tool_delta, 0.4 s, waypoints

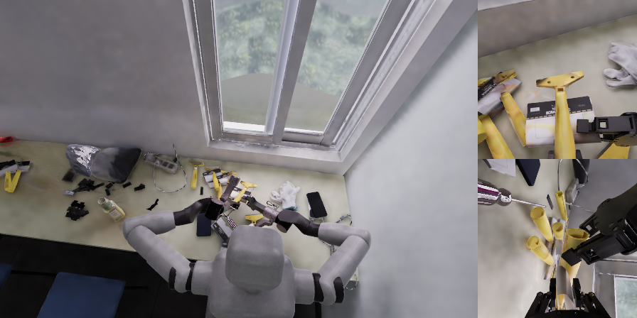R 45 1227 530, -76 28 59, -17 -96 24, 22. L -8 1216 513, 36 79 49, 86 -8 -50, 28. Camera 1328, 1 84 54, 100 -1 0

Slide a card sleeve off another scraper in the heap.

R456483503506502492497 L502512552504510502472
